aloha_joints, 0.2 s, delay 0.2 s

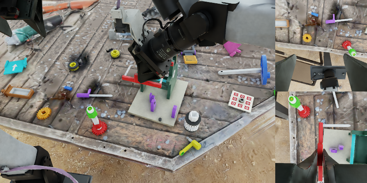R joints 48 99 88 -38 -25 -21, 249 71 195, 8 72 -69, 98 -17 -7, 8. L joints 12 86 111 -88 5 9, 276 349 308, 46 1 -89, 2 -100 0, 87. Camera -82 1 558, 61 15 -78, 15 -99 -8
[0.208, 1.505, 1.935, -1.528, 0.082, 0.164, 1.00, 0.841, 1.731, 1.540, -0.667, -0.435, -0.367, 0.09]

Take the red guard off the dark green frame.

[0.208, 1.505, 1.935, -1.528, 0.082, 0.164, 1.00, 0.855, 1.796, 1.529, -0.745, -0.511, -0.542, 0.00]
